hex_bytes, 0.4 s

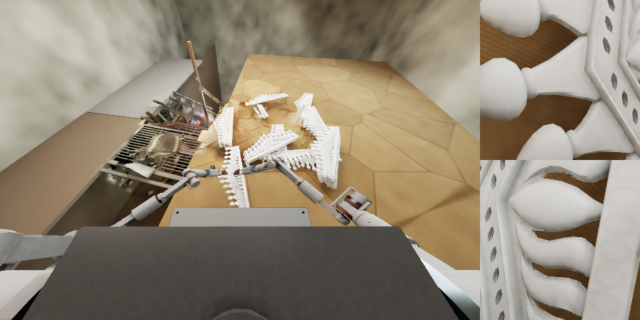R -10 819 474, -53 79 30, 84 44 31, 78. L -126 823 472, 43 79 43, 90 -44 -9, 78. Base. Camera 956, 0 81 59, 100 0 0

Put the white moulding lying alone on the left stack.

6C2955A568008097F40706CA6B2A577FE808804000800800800
